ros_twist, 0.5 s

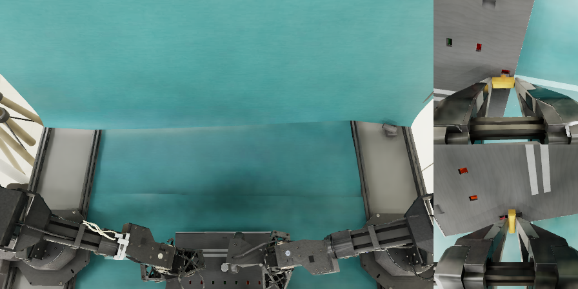R -49 -127 74, 0 0 -100, 98 -19 0, 8. L -55 120 68, -1 1 -100, -21 98 1, 26. Camera -147 -4 1031, 42 3 -91, 2 -100 -2

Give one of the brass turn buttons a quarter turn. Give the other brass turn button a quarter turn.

right_twist: {linear: {x: -0.001, y: 0.000, z: 0.000}, angular: {x: -0.01, y: 0.02, z: 0.25}}
right_gripper: {position: 0.000}
left_twist: {linear: {x: -0.003, y: 0.000, z: 0.000}, angular: {x: -0.01, y: -0.01, z: -0.24}}
left_gripper: {position: 0.015}
